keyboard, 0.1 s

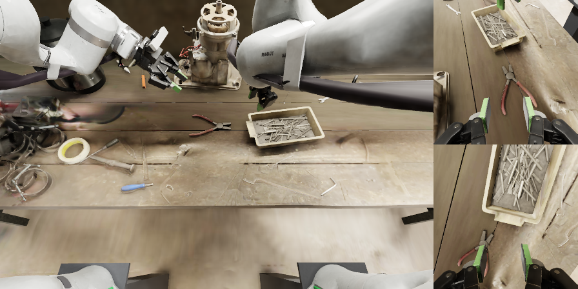R 135 505 456, 5 100 7, 40 4 -92, 50. L -121 509 541, 76 61 -21, -27 0 -96, 50. Camera 702, 1 87 50, 100 -1 0

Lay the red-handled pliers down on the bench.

esc
